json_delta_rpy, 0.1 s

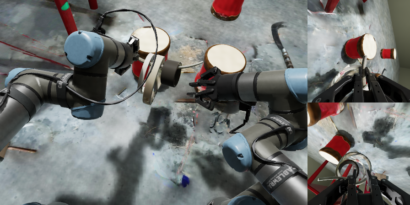R 373 -171 313, 42 58 -69, -91 26 -33, 31. L 503 22 330, 64 -31 -70, 54 -46 70, 13. Camera -2 -4 847, 52 -6 -85, -3 -100 5

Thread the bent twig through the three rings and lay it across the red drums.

{"right": {"position": {"x": -5.4, "y": -8.5, "z": 2.5}}, "left": {"position": {"x": 8.7, "y": -13.8, "z": -5.7}, "grip": 0.00}}
